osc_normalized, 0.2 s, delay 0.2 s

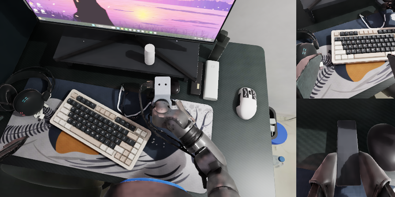R 385 -7 21, 80 8 -60, 10 -100 0, 25. L 163 338 225, 71 -42 -57, -49 -87 3, 82. Camera 90 11 670, 37 3 -93, 8 -100 0

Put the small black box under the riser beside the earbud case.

[0.018, 0.003, -0.012, 0.001, -0.002, -0.005, 1.00, 0.000, 0.000, 0.000, 0.000, 0.000, 0.000, -1.00]
